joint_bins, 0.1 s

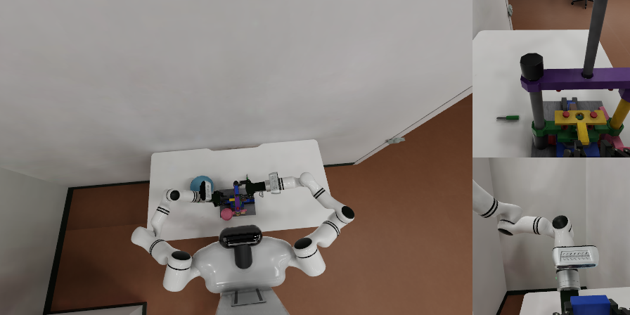R joints 30 72 60 89 146 -57 92, 297 -12 359, 0 97 -25, 100 0 0, 44. L joints -25 -87 112 83 -98 -69 73, 293 73 174, -1 -72 -69, -100 1 1, 25. Camera 74 11 1396, 36 -2 -93, -10 -100 -1

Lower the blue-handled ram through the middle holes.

127 129 128 128 127 128 127 0 128 128 128 128 128 128 128 115
